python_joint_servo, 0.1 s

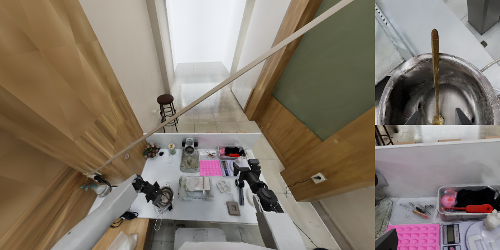R joints 30 -3 -3 125 -5 -27 1, 447 -241 357, 92 2 -38, 1 -100 -3, 89. L joints -10 50 -24 -96 -22 -32 65, 320 261 162, -19 -57 -80, -77 59 -24, 28. Torso joints -41. Base. Camera 160 58 978, 71 3 -70, 0 -100 -4
right.servo_j([0.530, -0.048, -0.047, 2.187, -0.089, -0.477, 0.016])
right.gripper.move(0.089)
left.servo_j([-0.174, 0.874, -0.416, -1.682, -0.389, -0.564, 1.138])
left.gripper.move(0.028)
torso.move(-0.041)
base.move(0.000, 0.000, 0.000)

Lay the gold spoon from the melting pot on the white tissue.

left.servo_j([-0.171, 0.859, -0.424, -1.671, -0.407, -0.565, 1.130])
left.gripper.move(0.027)
